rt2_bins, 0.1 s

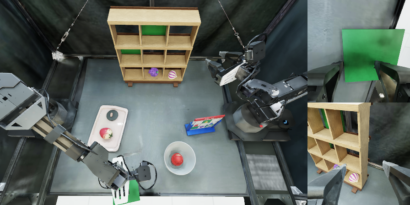R 143 -237 309, 83 52 -17, 53 -85 0, 60. L -270 112 17, -10 -2 -99, -97 -21 11, 56. Camera -259 -7 723, 46 -1 -89, 1 -100 2

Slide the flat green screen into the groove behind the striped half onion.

0 128 128 128 128 128 128 0 129 128 129 128 128 128 24
